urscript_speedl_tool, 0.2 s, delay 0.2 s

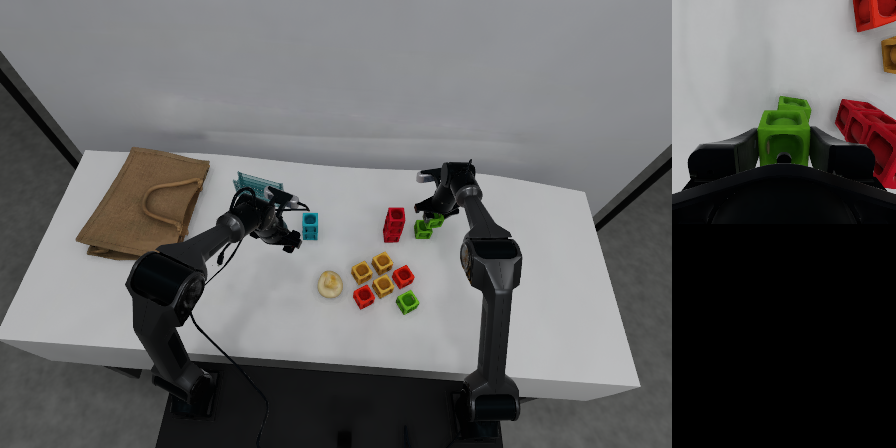R 295 985 600, -1 100 7, -98 0 -18, 44. L -127 926 491, 10 97 23, -91 0 42, 66. Camera 1101, 1 86 50, 100 -2 0

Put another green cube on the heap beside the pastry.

speedl(in_tool([0.108, 0.090, -0.028, -0.03, 0.02, -0.12]), a=5) # right
rq_move(183) # right
speedl(in_tool([0.000, 0.000, 0.000, 0.00, 0.00, 0.00]), a=5) # left
rq_move(83) # left
